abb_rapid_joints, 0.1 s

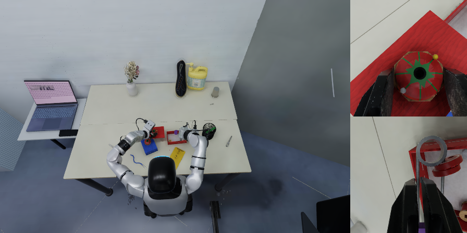R joints -120 -36 133 11 -98 -34 -7, 389 -122 100, 50 -6 -86, -85 16 -51, 2. L joints -80 59 -65 6 -85 47 -2, 383 79 121, 51 -46 -72, -67 -74 1, 44. Camera -195 -49 1213, 54 -1 -84, -5 -100 -1
T_ROB_R: MoveAbsJ [-120.5,-36.0,133.3,10.5,-98.3,-33.6,-7.3], vmax, fine, tool0;
T_ROB_R: g_MoveTo 2.3;
T_ROB_L: MoveAbsJ [-80.0,58.8,-64.9,5.5,-84.9,46.8,-1.8], vmax, fine, tool0;
T_ROB_L: g_MoveTo 43.9;

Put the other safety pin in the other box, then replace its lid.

T_ROB_R: MoveAbsJ [-120.7,-26.6,132.0,11.7,-93.4,-42.9,1.7], vmax, fine, tool0;
T_ROB_R: g_MoveTo 0.0;
T_ROB_L: MoveAbsJ [-80.1,58.8,-64.2,5.6,-84.6,46.7,-2.0], vmax, fine, tool0;
T_ROB_L: g_MoveTo 0.0;
